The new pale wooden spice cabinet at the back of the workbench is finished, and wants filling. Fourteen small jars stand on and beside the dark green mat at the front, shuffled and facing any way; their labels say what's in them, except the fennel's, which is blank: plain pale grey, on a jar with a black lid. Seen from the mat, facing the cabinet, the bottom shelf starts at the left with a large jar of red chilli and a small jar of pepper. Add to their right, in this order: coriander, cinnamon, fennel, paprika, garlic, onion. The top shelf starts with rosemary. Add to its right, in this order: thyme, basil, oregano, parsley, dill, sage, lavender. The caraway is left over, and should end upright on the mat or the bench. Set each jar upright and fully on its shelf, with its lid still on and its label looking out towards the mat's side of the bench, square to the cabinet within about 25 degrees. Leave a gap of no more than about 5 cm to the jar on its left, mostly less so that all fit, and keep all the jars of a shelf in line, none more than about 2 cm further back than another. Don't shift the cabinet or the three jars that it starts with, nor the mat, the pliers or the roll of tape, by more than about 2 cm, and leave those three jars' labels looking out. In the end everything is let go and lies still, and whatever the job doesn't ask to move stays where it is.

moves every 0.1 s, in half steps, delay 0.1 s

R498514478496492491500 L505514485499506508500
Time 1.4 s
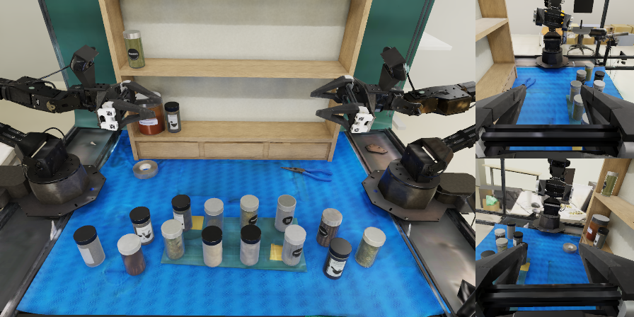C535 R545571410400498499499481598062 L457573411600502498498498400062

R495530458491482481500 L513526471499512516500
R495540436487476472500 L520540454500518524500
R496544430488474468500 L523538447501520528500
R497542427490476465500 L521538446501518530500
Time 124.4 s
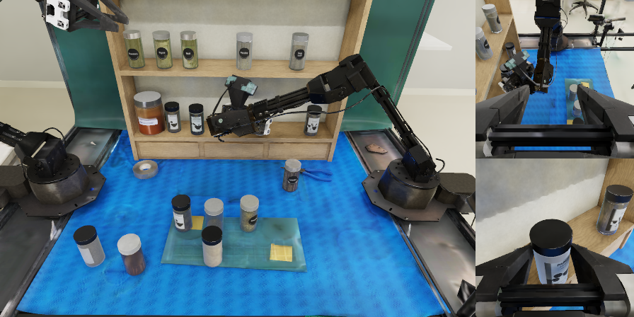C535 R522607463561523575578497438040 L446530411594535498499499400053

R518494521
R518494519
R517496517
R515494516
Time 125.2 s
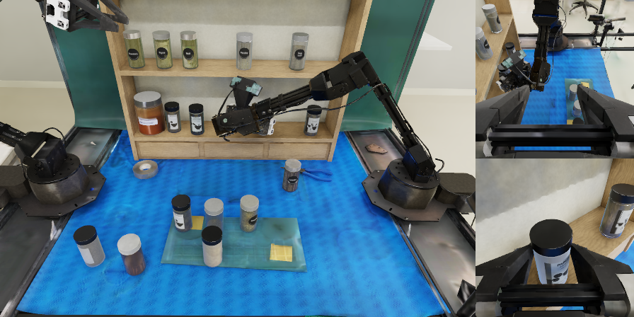C535 R524609466561524576578498437040 L446530411594535498499499400053

R507496507
R508496509
R507496507
R507494507
R505494507
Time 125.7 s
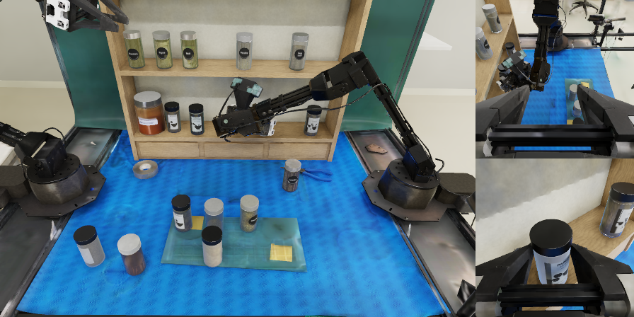C535 R525610467561523575578498437040 L446530411594535498499499400053

R503494506
R500494502
R500496498
hold
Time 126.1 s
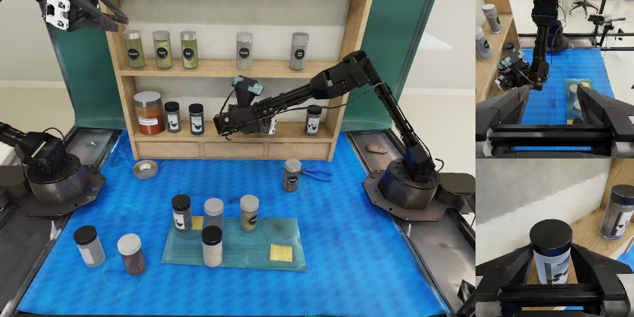C535 R526609468562523575577499437040 L446530411594535498499499400053

hold
hold
R498500498500498500514
R498500498500498500514
R500500498498500498510
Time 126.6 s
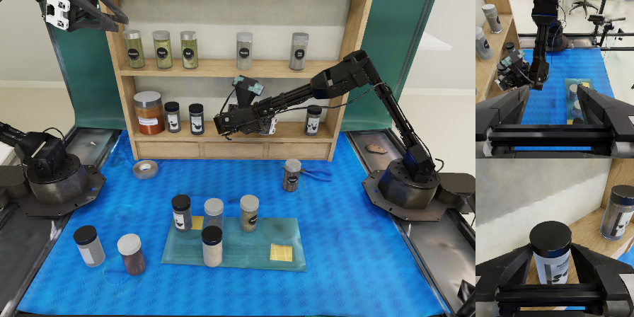C535 R526609468561523575578499437052 L446530411594535498499499400053

hold
hold
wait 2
R485498482
R469494465
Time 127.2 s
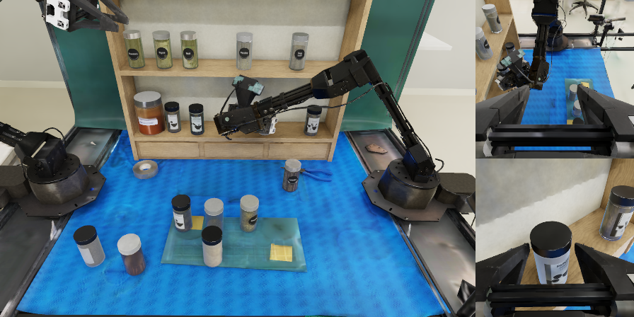C535 R525608467562524575577499437053 L446530411594535498499499400053

R461494442
R461502428497498494500
R468506437497498492500
R495514438492496489500
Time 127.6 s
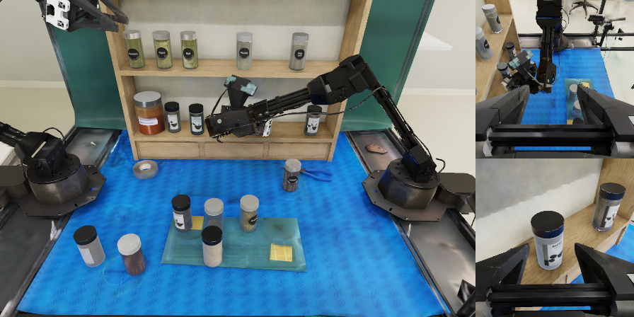C535 R519606456561524575578497438053 L446530411594535498499499400053

R521522435489496486500
R530522440489494484500
R535514435490488488500
R539512434490482490500
